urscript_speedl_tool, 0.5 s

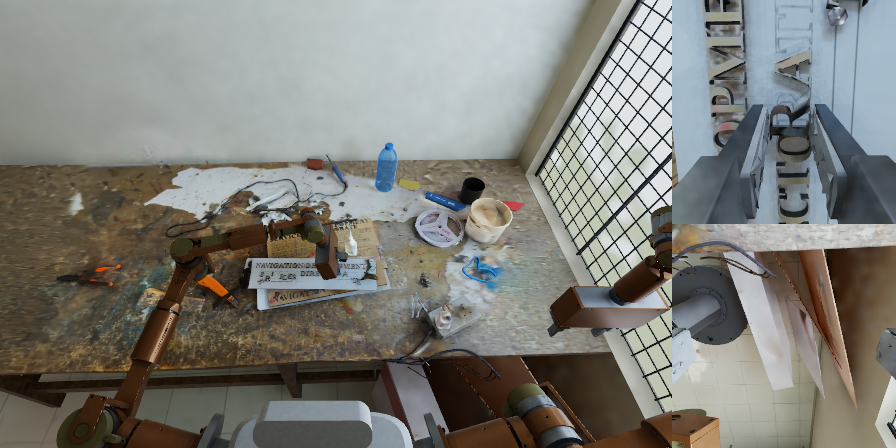R 492 720 281, -2 100 -1, 100 2 -1, 84. L -15 1007 611, 27 96 -4, -3 -4 -100, 16. Camera 1053, -1 78 63, 100 2 0

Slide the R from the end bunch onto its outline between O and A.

speedl(in_tool([0.000, 0.000, 0.000, 0.00, 0.00, 0.00]), a=5) # right
rq_move(1) # right
speedl(in_tool([0.002, 0.004, 0.008, 0.00, 0.00, 0.00]), a=5) # left
rq_move(208) # left
